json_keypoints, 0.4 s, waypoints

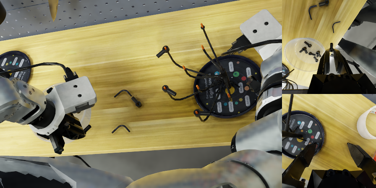R 332 -162 16, 42 24 -87, 59 -80 7, 82. L 192 169 51, 6 -12 -99, -81 -59 2, 10. Camera -15 -215 697, 37 37 -85, 15 -93 -33
{"right": {"points": [281.5, -190.8, 121.1, 302.1, -121.1, 12.9, 362.5, -202.7, 19.7]}, "left": {"points": [184.3, 183.0, 170.4, 179.8, 160.2, 51.8, 203.8, 177.8, 51.2]}}

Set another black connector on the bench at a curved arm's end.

{"right": {"points": [280.2, -191.4, 120.1, 300.1, -123.0, 11.0, 359.8, -205.2, 17.9]}, "left": {"points": [180.5, 176.3, 161.6, 184.2, 154.4, 43.1, 200.4, 170.9, 42.8]}}
